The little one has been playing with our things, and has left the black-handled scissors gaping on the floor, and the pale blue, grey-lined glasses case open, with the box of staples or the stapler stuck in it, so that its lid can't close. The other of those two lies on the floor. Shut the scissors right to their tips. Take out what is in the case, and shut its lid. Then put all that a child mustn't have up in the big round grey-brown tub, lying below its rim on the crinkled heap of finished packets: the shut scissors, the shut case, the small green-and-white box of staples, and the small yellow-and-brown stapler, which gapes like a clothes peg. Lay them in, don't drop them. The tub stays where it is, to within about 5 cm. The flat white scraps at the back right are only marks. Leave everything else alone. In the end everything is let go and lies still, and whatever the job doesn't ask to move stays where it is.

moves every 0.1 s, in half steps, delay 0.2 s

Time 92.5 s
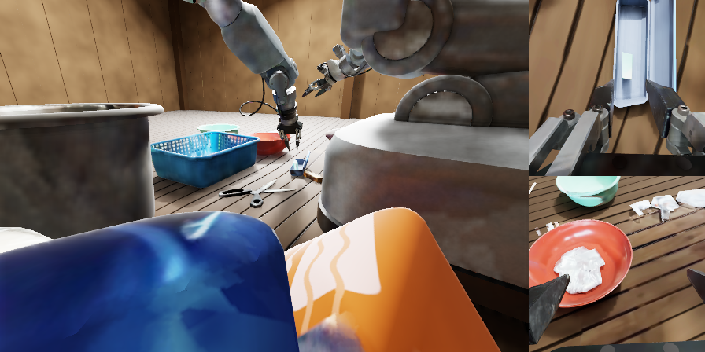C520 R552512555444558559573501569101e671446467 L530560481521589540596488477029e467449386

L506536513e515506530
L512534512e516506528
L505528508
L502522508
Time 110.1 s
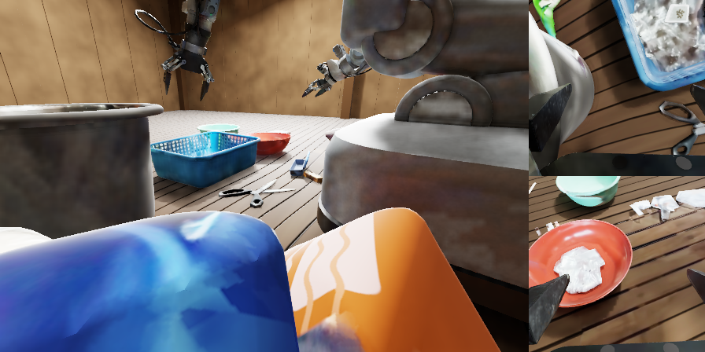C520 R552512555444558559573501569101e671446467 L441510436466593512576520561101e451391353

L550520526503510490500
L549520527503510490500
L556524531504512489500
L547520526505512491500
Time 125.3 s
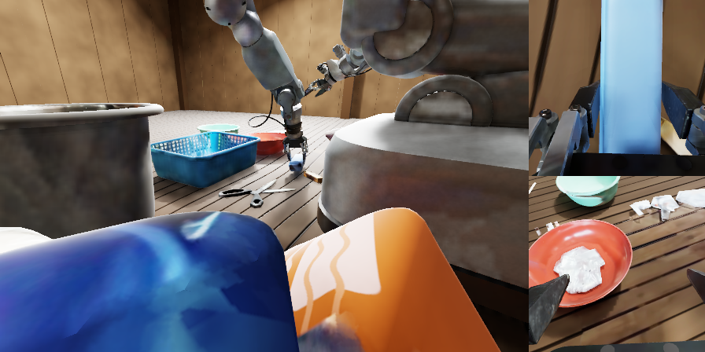C520 R552512555444558559573501569101e671446467 L535573489518593532596490474050e477452403

L441406469503482499490
L433416457502482501490
L430418458502482501490e444430445
L432418459502482501490e447420449
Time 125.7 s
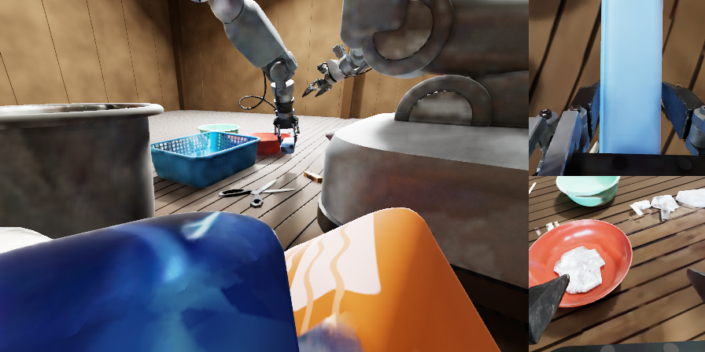C520 R552512555444558559573501569101e671446467 L525556485514593534598491484050e467445393

L424418456501482503490
L426422453502482501490
L428420457502482501490e467424435
L426424456501482503490e472418441
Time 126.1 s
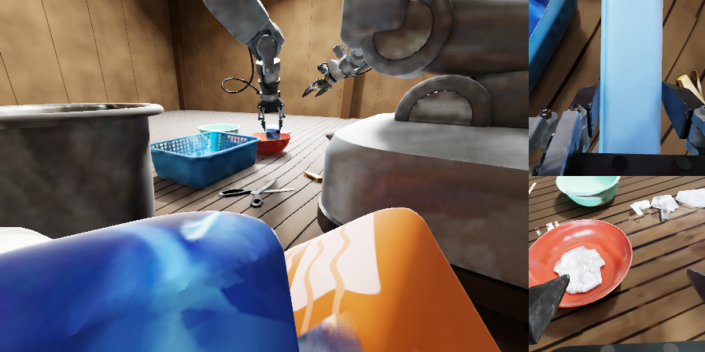C520 R552512555444558559573501569101e671446467 L506539474508593535600492501050e456431378

L420426454501482505490
L418432450501480503490
L421434450502480501490
L429444459501482503490e498436441
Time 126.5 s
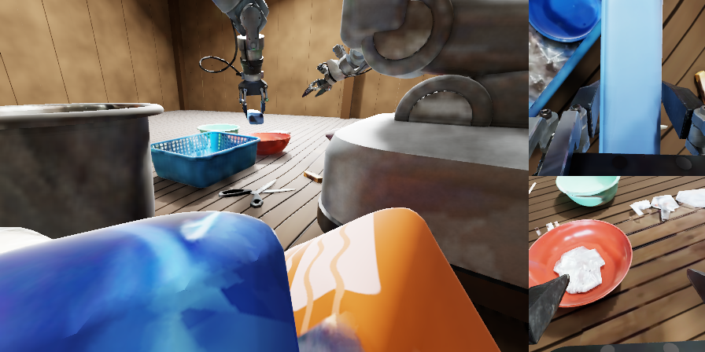C520 R552512555444558559573501569101e671446467 L490525463501593536599493515050e451417364

L441458467501486503490e499438460
L446462470501488503490
L463476476499490502490
L463476476501490503490
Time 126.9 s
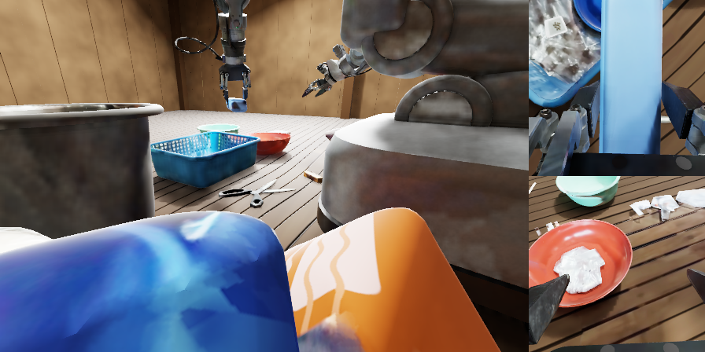C520 R552512555444558559573501569101e671446467 L476515455496593536596494527050e451406351

L453472469502486501490e507462465
L442470465499484502490e509456461
L461478476499490502490
L461480476501488503490
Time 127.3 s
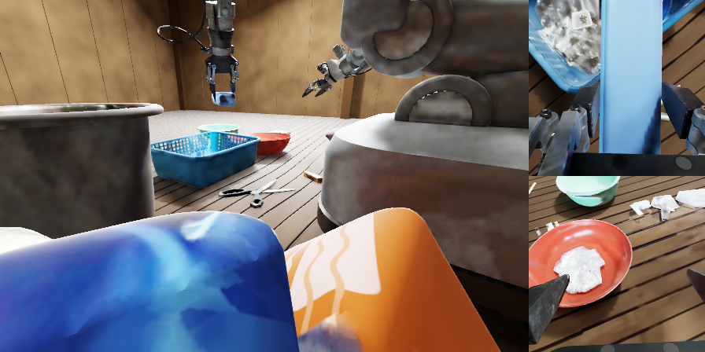C520 R552512555444558559573501569101e671446467 L466510448492593535593495536050e453401343

L452478467499484502490
L441474462499484502490e515468464
L458480477501490503490e510468480
L454482475501488503490
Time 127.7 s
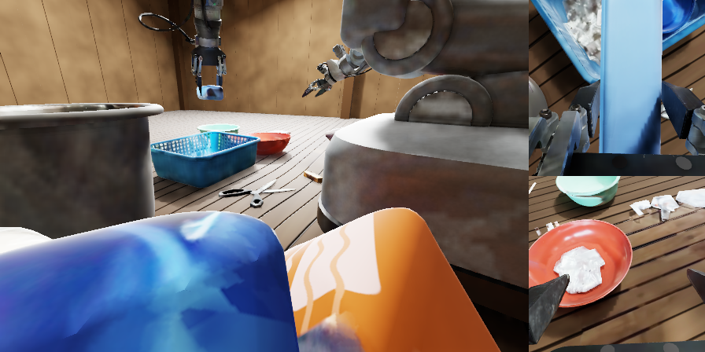C520 R552512555444558559573501569101e671446467 L457505442488594533589496545050e455397336

L450482467500484500490
L438480463501482503490
L454484475501488503490
L455484473499488502490e509478485
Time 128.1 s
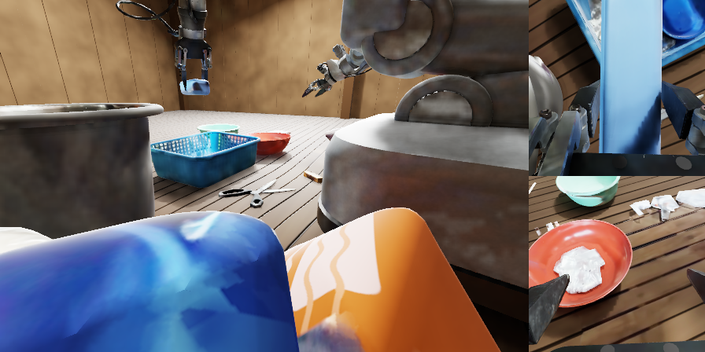C520 R552512555444558559573501569101e671446467 L449502437485593532585496552050e457393331

L447482468499486502490e513476482
L434478462501484503490
L455486473501488503490
L455486473499488502490
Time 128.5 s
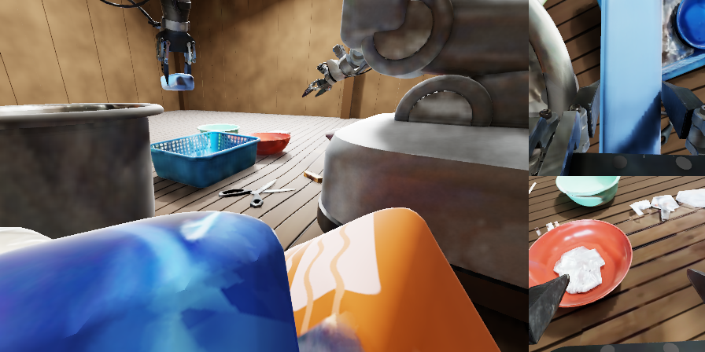C520 R552512555444558559573501569101e671446467 L438499429480593530579498561050e460390325

L450482467500484500490e512484484
L433478460501482503490e514484480
L453484474501488503490
L455484473499488502490
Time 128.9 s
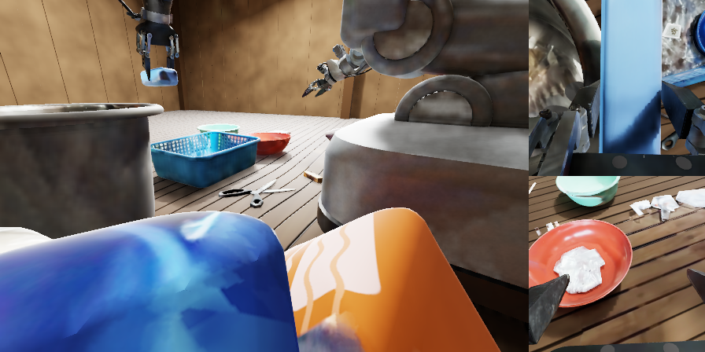C520 R552512555444558559573501569101e671446467 L428496423476593527573498569050e463389321

L453484469499486502490
L447482468501486503490
L459486475501490503490e505482496
L472490485501492503490e502478504
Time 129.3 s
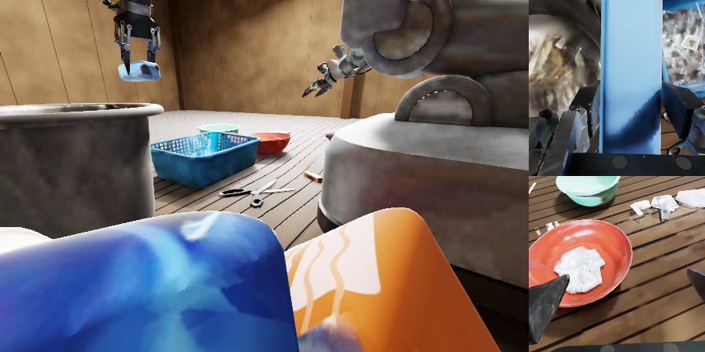C520 R552512555444558559573501569101e671446467 L419493417473593525566499575050e465388319

L477490488499494502490
L478492489500494500490
L478492489
L483494490499496502490
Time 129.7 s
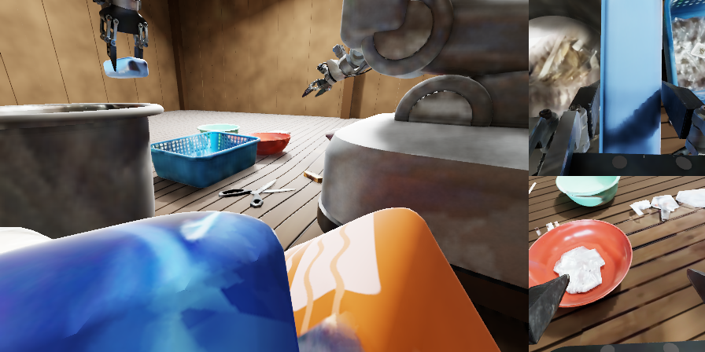C520 R552512555444558559573501569101e671446467 L414491414471593523562499578050e465386318

L486494492499496502490e500476507
L486494492500496500490e501472510
L484492492502496501490
L484492492
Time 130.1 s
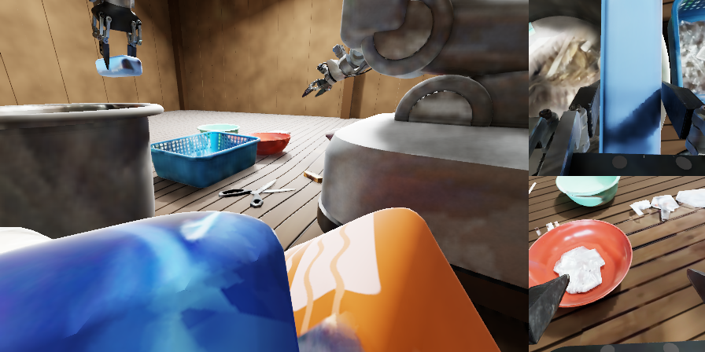C520 R552512555444558559573501569101e671446467 L411490411471593522560500580050e466384318

L492496498
L496498500e498486508
Le498486508
L497496501
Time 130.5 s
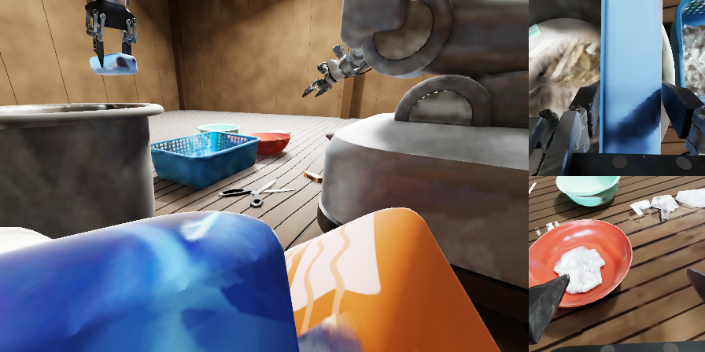C520 R552512555444558559573501569101e671446467 L409490410470593522559499581050e466383318

L497496501
L499496502
hold
hold
hold
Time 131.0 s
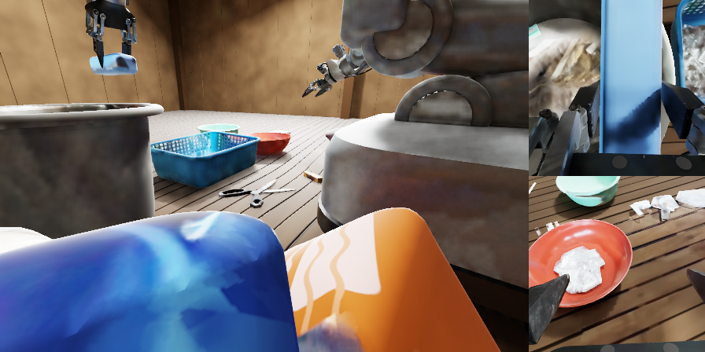C520 R552512555444558559573501569101e671446467 L409490410470593522559499581050e466381319

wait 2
L489522487
L480542471
L475558457
L473560456e493504508
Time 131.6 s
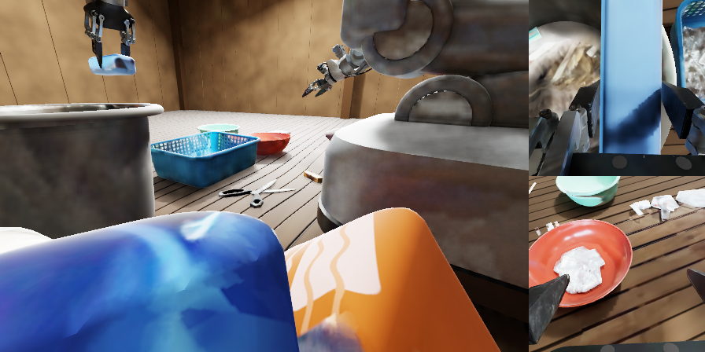C520 R552512555444558559573501569101e671446467 L408490410469592523559499580050e466381319

L479542469e492494514
L480542467
L475548468
L482544468
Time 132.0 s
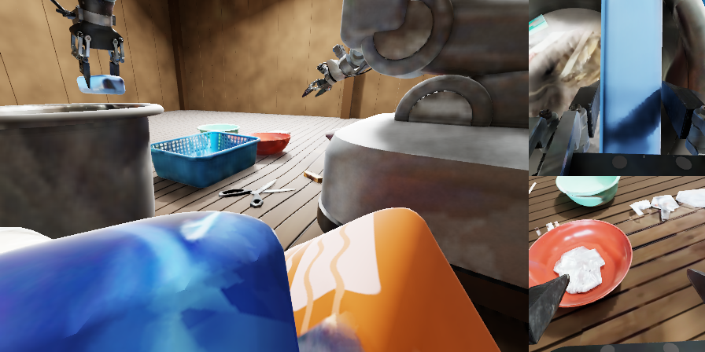C520 R552512555444558559573501569101e671446467 L403501402470593522559499581050e465382320

L484548472
L481558477e482510526
L487550476e486506524
L490550478
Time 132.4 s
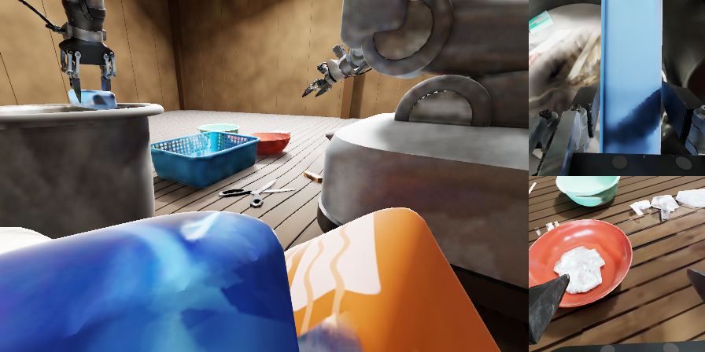C520 R552512555444558559573501569101e671446467 L399509398470592523559499581050e463384322

L491552488
L495554485
L496544491
L496534495
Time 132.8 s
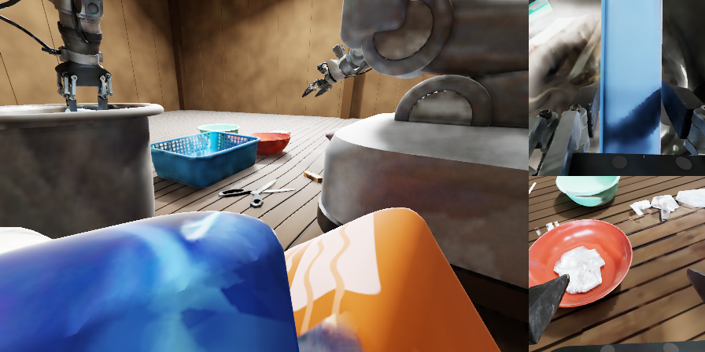C520 R552512555444558559573501569101e671446467 L397521394470593523559499581050e460387327

L499528497
L498522499
L500516500
L499514502
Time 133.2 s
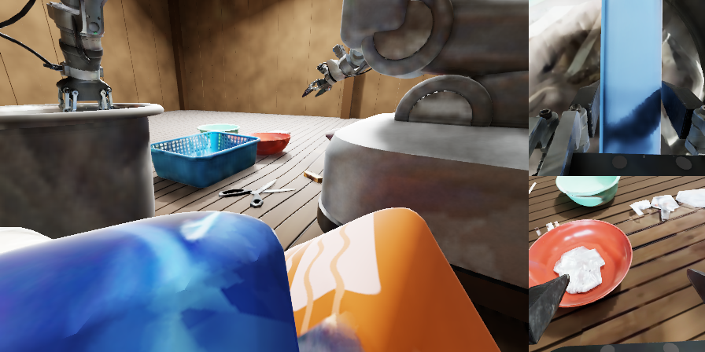C520 R552512555444558559573501569101e671446467 L397528393470593522559500581050e458390330

L499516502
L500516500e497516501
L498516499e498516499
L499512497
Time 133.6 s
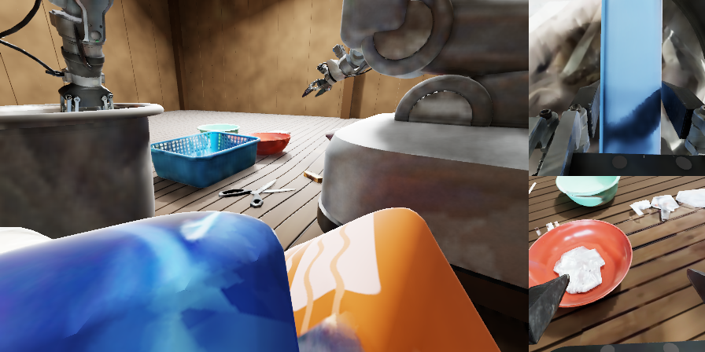C520 R552512555444558559573501569101e671446467 L396531394470593522559500581050e457391332

L499506497
hold
hold
hold
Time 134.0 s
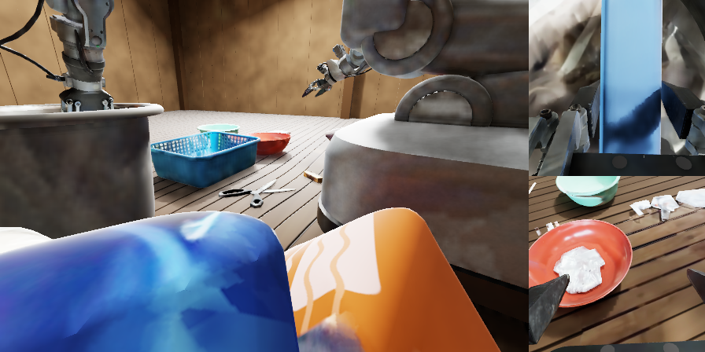C520 R552512555444558559573501569101e671446467 L397533393470593522559500581050e457393332

hold
L499498502500498500514
L500496500500498500514
L500498500497500501512
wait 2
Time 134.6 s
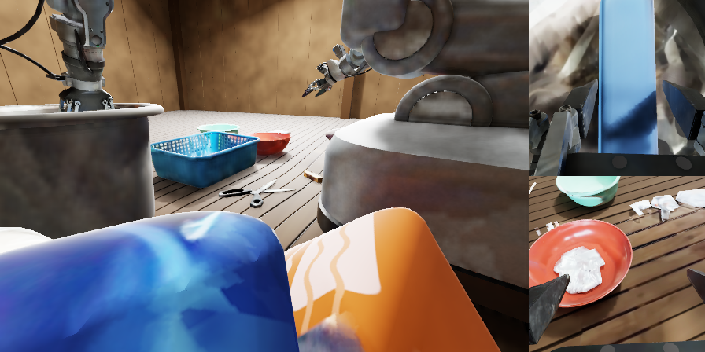C520 R552512555444558559573501569101e671446467 L396532393470593522558500581059e457393332

L504500498
L504500498
hold
hold
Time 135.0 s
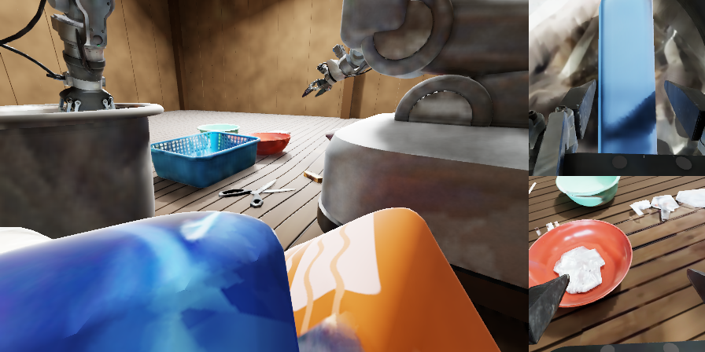C520 R552512555444558559573501569101e671446467 L396532394469593522558501581062e457393332

hold
L504470498
L507440497
L523414516
L541404532e536478440
L562410552e532484451
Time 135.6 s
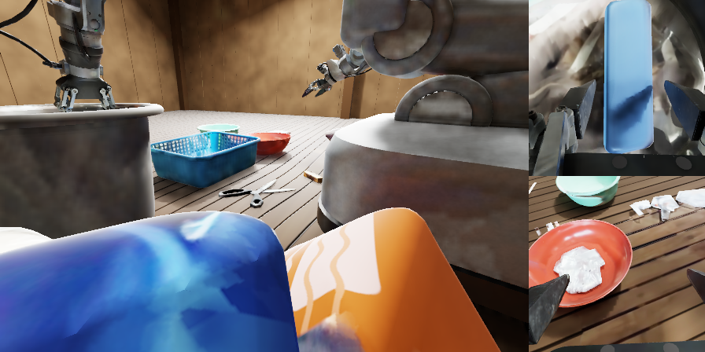C520 R552512555444558559573501569101e671446467 L397524392469593520558501582062e460390327

L570418566505504499500
L580430572504506498500
L580438569
L572456562500508500500
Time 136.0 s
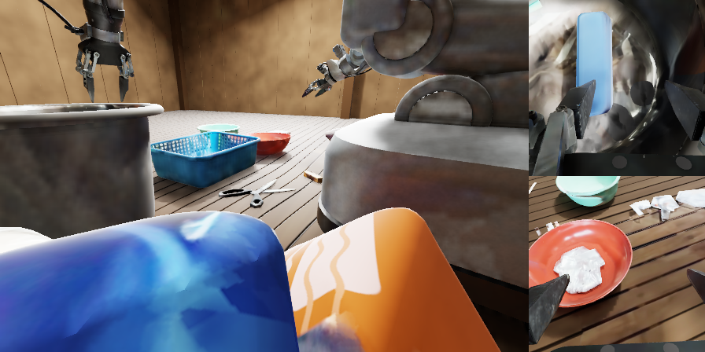C520 R552512555444558559573501569101e671446467 L409507401470593521558501582062e465386319

L562470556500510500500
L547482542501506498500
L547494542501506498500
L550504544498506499500
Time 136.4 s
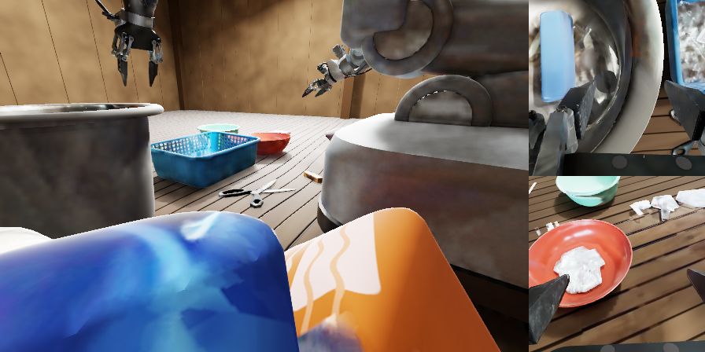C520 R552512555444558559573501569101e671446467 L423500412472593522561500579062e464383321

L546506537499506497500
L546512532499506497500
L552518534498506499500
L548516529498506499500
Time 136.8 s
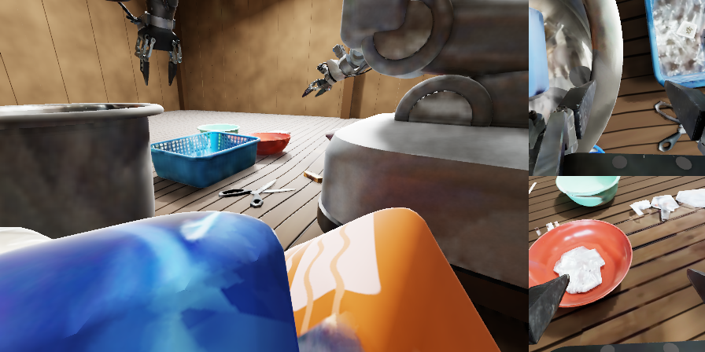C520 R552512555444558559573501569101e671446467 L431500419474594522564500577062e462381326

L549518527499506497500
L555524529499506497500
L549520523499506497500
L550522521499506497500e487518525
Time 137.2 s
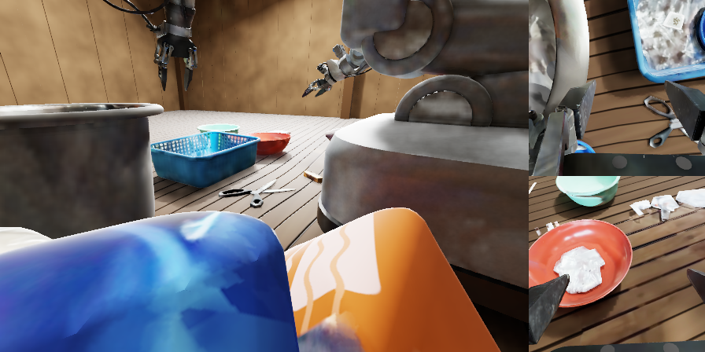C520 R552512555444558559573501569101e671446467 L441503425475594522566500575062e458381334

L556526524499508497500e485522533
L552522522499508497500
L549522520498506499500
L557526522499506497500
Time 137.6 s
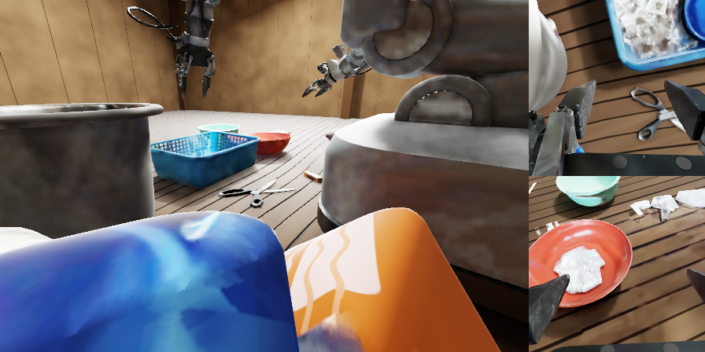C520 R552512555444558559573501569101e671446467 L451508430478595523570499572062e455383341

L551524517499506497500
L550524514499506497500
L559528519499506497500e488532539
L551524517499506497500e490532532
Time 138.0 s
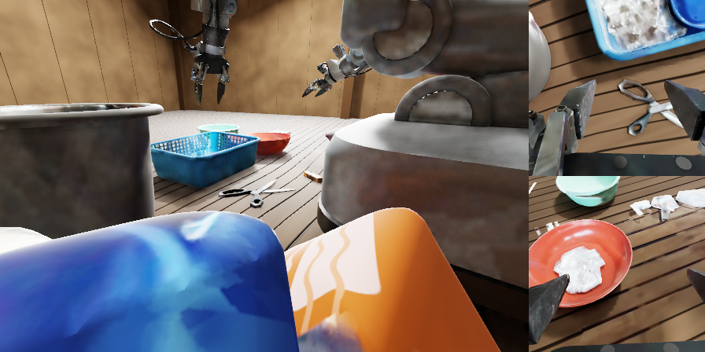C520 R552512555444558559573501569101e671446467 L461513433480595523572499569062e453386348

L551524517499506497500
L555526521498506499500
L551524517499506497500
L551524517499506497500
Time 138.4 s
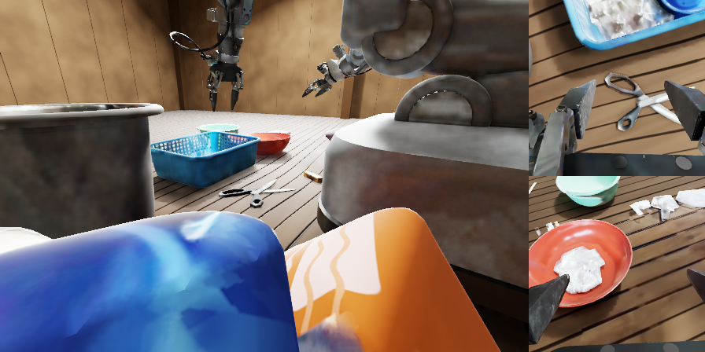C520 R552512555444558559573501569101e671446467 L471518436482596522575499566062e451391356

L558528521499506497500
L550524518e497538536
L547524515499504497500e499542532
L555528521499506497500
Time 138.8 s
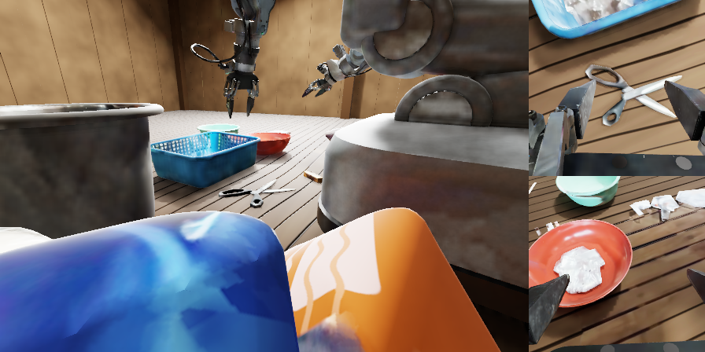C520 R552512555444558559573501569101e671446467 L482523440484596522578498563062e450396366

L547524519
L545524518498504499500
L553528520498506499500
L548524517e506540532
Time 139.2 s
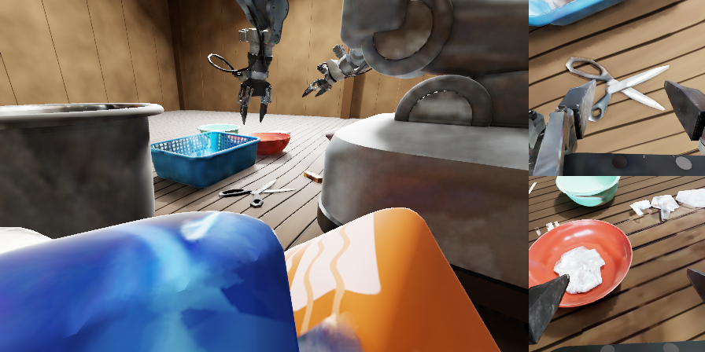C520 R552512555444558559573501569101e671446467 L492528443486597522580498560062e450403373

L545524515499504497500e508544528
L555528521499504497500
L547522519
L547524519499506497500
